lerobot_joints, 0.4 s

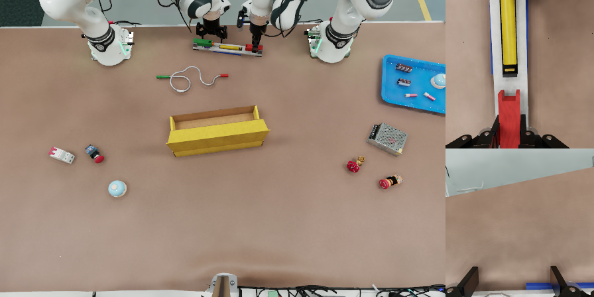R joints 50 32 43 -134 -45 150 -41, -80 -39 -1, -3 0 -100, 17 99 -1, 89. L joints -74 3 -16 -163 10 167 -1, -11 164 31, 0 -2 -100, -99 16 0, 25. Camera 875 20 1044, -35 -1 -94, 0 100 -1
{"right_j1.pos": 49.5, "right_j2.pos": 31.7, "right_j3.pos": 43.0, "right_j4.pos": -134.2, "right_j5.pos": -44.8, "right_j6.pos": 150.3, "right_j7.pos": -40.5, "right_grip.pos": 99, "left_j1.pos": -74.5, "left_j2.pos": 3.3, "left_j3.pos": -16.3, "left_j4.pos": -163.2, "left_j5.pos": 10.1, "left_j6.pos": 167.2, "left_j7.pos": -0.8, "left_grip.pos": 28}

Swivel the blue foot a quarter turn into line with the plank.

{"right_j1.pos": 48.6, "right_j2.pos": 29.3, "right_j3.pos": 46.2, "right_j4.pos": -133.5, "right_j5.pos": -41.5, "right_j6.pos": 144.6, "right_j7.pos": -41.9, "right_grip.pos": 98, "left_j1.pos": -74.3, "left_j2.pos": 3.2, "left_j3.pos": -16.7, "left_j4.pos": -162.6, "left_j5.pos": 8.8, "left_j6.pos": 165.2, "left_j7.pos": 0.7, "left_grip.pos": 55}
